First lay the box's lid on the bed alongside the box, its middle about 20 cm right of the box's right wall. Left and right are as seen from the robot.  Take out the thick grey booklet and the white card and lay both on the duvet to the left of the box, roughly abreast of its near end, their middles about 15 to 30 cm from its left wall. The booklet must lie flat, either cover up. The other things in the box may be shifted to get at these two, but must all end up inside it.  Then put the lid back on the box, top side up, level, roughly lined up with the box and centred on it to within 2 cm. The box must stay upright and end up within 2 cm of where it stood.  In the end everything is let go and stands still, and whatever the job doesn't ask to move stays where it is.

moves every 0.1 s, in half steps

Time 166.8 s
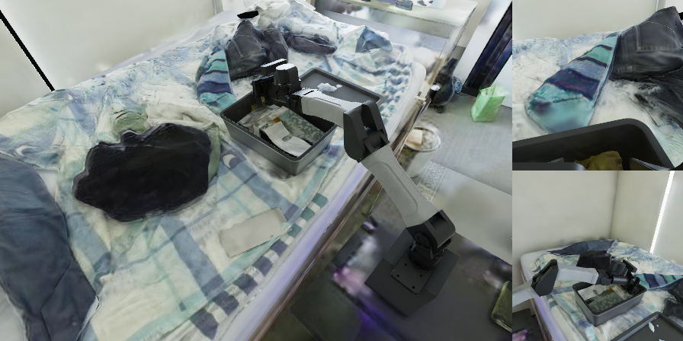C550 R496663480443528577581506558075

R503532505496504497500
R504532503496504497500
R504524503
R503512505
R503510505
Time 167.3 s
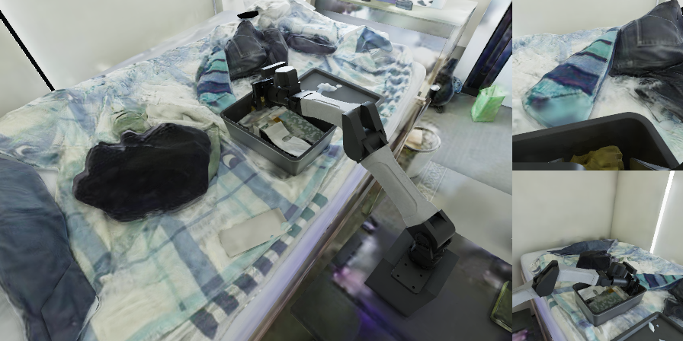C550 R496666480443529577581506558075

R503510505
R503510505
R503510505
R501506504
R502502502
hold
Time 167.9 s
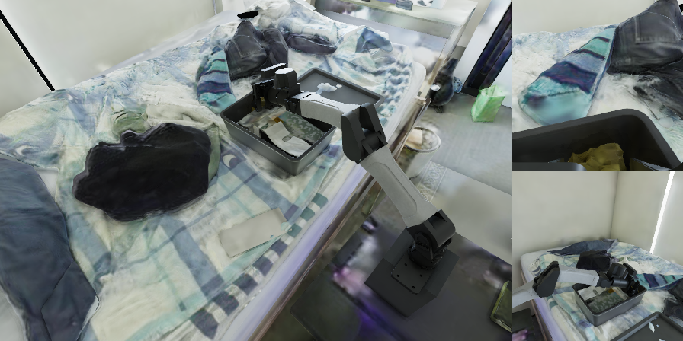C550 R496667481445530578582506557075

R500496500
R500496500
R500496500
R500496500
R498496500
R498496500
hold
